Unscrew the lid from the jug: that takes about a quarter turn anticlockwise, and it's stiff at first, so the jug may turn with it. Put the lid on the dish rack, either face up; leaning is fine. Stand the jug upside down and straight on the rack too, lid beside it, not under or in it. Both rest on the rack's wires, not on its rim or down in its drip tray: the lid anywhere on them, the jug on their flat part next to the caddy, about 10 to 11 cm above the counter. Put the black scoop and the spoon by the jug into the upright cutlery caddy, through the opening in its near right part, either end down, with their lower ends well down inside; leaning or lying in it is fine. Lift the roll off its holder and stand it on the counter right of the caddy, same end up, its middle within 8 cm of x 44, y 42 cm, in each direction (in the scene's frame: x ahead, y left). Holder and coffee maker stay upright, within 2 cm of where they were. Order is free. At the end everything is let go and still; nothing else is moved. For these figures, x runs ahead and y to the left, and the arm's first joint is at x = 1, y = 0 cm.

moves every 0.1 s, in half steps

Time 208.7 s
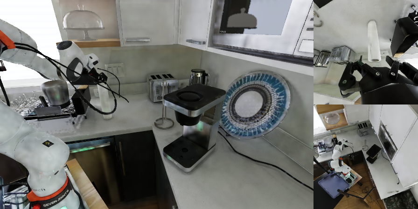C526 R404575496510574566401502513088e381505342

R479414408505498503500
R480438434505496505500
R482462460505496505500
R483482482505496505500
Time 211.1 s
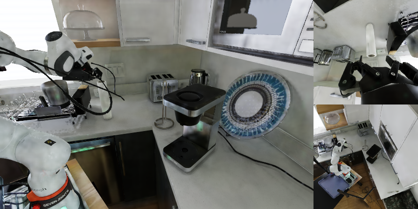C526 R402566485508573567401500512088e378510327

R501498504
R501500504
hold
hold
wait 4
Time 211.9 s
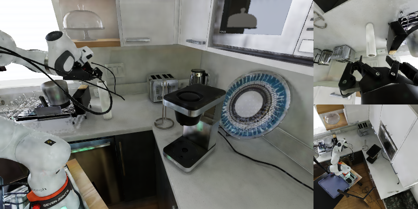C526 R402566486508573567401500512088e378510328

hold
hold
hold
hold
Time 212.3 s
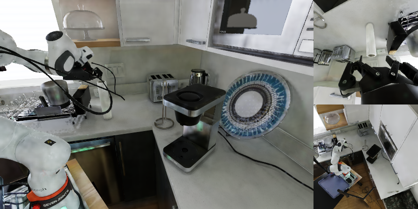C526 R402566486508573567401500512088e378509328

hold
hold
hold
hold
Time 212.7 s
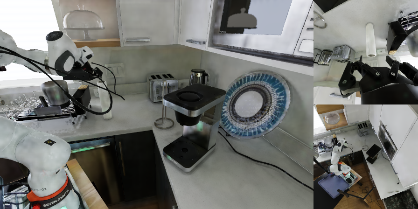C526 R402566486508573567401500512088e378509328

hold
hold
hold
hold
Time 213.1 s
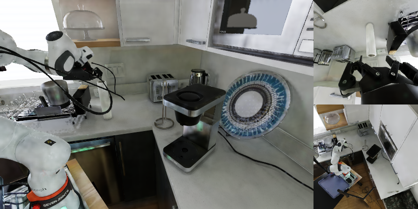C526 R402566486508573567401500512088e378509328

done
